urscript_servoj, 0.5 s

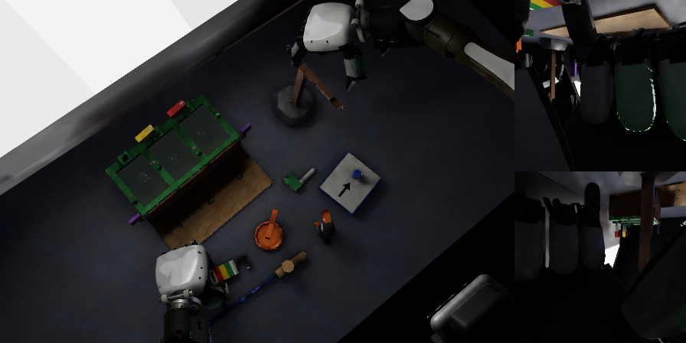R joints -32 -80 120 -78 39 32, 557 -218 62, -30 55 -78, -91 -41 7, 95, tips 25 134 70, 27 12 78, 19 75 5, 35 73 -7, 50 72 -24. L joints 61 -55 63 -10 -34 44, 379 191 12, -21 -74 -64, 98 -21 -8, 27, tips 39 -104 66, 38 -52 69, 19 -76 8, 34 -74 -5, 46 -74 -24. Camera 274 178 1218, 17 -14 -97, -62 -78 0
servoj([-0.5669, -1.3887, 2.0912, -1.3686, 0.6743, 0.5519]) # right
rq_move(0) # right
set_thumb([0.025, 0.134, 0.070]) # right
set_index([0.027, 0.012, 0.078]) # right
set_middle([0.019, 0.075, 0.005]) # right
set_ring([0.035, 0.073, -0.007]) # right
set_little([0.050, 0.072, -0.024]) # right
servoj([1.0620, -0.9654, 1.0941, -0.1799, -0.6020, 0.7629]) # left
rq_move(183) # left
set_thumb([0.039, -0.104, 0.066]) # left
set_index([0.038, -0.052, 0.069]) # left
set_middle([0.019, -0.076, 0.008]) # left
set_ring([0.034, -0.074, -0.005]) # left
set_little([0.046, -0.074, -0.024]) # left

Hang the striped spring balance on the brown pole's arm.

servoj([0.9997, -0.8800, 1.0243, -0.1403, -0.5293, 0.7493]) # left
rq_move(255) # left
set_index([0.038, -0.051, 0.069]) # left
